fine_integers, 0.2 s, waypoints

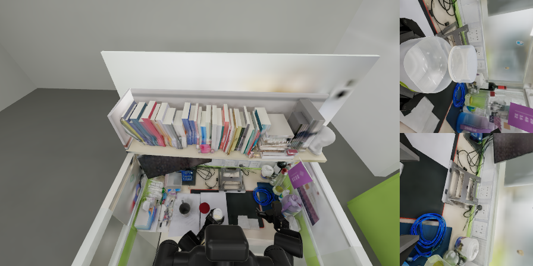R 358 -325 222, 78 23 -58, 27 -96 -1, 107. L 328 -34 122, 75 -61 -27, -63 -78 0, 68. Camera -47 80 1322, 70 4 -71, 4 -100 -1
35769,-32522,22219,-26544,-3519,-13628,10660,32819,-3421,12185,20944,-7473,15952,6782

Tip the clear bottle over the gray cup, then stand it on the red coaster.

35769,-32522,22219,-26544,-3519,-13628,10660,33264,-427,15852,21464,-6106,15957,2730
